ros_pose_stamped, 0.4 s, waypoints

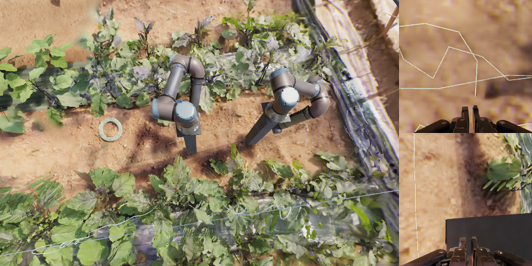R -120 -302 306, 57 17 -81, 82 -5 57, 9. L -130 543 159, 0 -1 -100, 10 -100 1, 8. Camera 475 -292 2102, -30 4 -95, 14 99 0
right_pose: {position: {x: -0.1198, y: -0.3023, z: 0.3062}, orientation: {x: 0.671, y: 0.673, z: 0.273, w: 0.150}}
right_gripper: {position: 0.0093}
left_pose: {position: {x: -0.1305, y: 0.5430, z: 0.1595}, orientation: {x: 0.999, y: 0.049, z: 0.000, w: 0.003}}
left_gripper: {position: 0.0081}

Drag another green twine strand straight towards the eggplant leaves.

right_pose: {position: {x: -0.1198, y: -0.3024, z: 0.3061}, orientation: {x: 0.672, y: 0.672, z: 0.273, w: 0.150}}
right_gripper: {position: 0.0092}
left_pose: {position: {x: -0.1173, y: 0.5417, z: 0.1479}, orientation: {x: 0.999, y: 0.043, z: -0.005, w: 0.003}}
left_gripper: {position: 0.0084}
